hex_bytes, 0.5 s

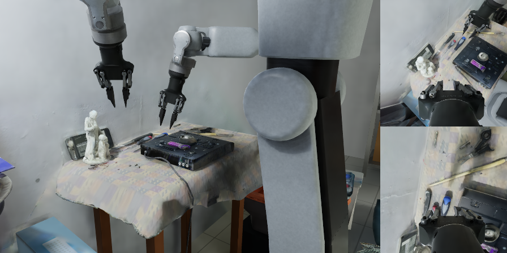R -85 289 1044, -25 97 0, 90 23 -37, 35. L -183 162 789, -1 91 42, 100 0 3, 28. Camera 352, 0 27 96, 100 0 0

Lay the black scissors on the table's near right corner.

93F8AF7B481E7E637FA88800800800800800800B90
